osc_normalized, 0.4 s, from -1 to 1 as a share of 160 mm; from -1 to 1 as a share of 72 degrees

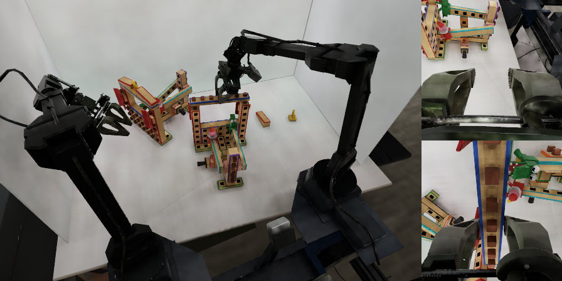R 418 -101 245, 8 29 -96, -98 21 -2, 31. L 327 235 312, -38 -69 -62, -92 30 24, 44. Camera -220 190 828, 60 -24 -76, -38 -92 -1

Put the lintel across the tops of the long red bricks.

[-0.004, 0.000, 0.001, 0.000, 0.000, 0.000, 1.00, 0.000, 0.000, 0.000, 0.000, 0.000, 0.000, -0.30]
